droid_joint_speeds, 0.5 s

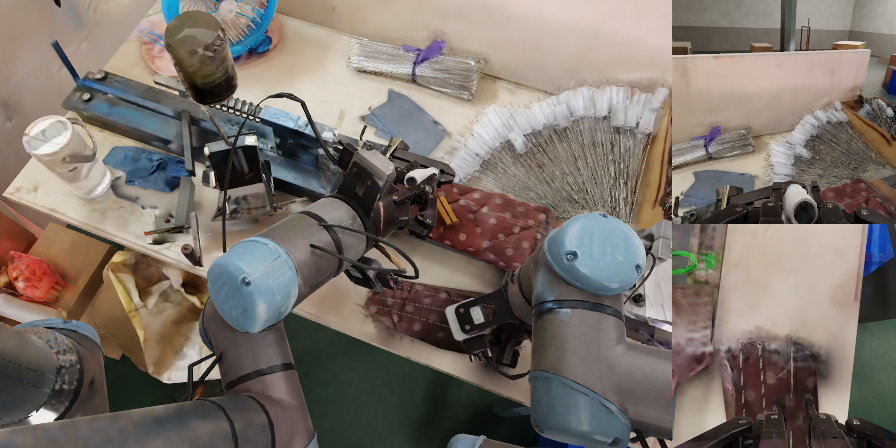R joints 79 -121 152 -120 -91 -85, 236 -218 69, -1 0 -100, -96 26 1, 17. L joints 20 -84 142 -209 -66 -194, 400 -92 226, 65 -60 -46, -67 -74 2, 24. Camera 84 9 764, 42 1 -91, 2 -100 0

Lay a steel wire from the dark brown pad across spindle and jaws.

[0.00, 0.18, 0.10, -0.28, 0.00, 0.00, 0.82, -0.01, 0.01, -0.01, 0.00, 0.01, -0.01, 1.00]
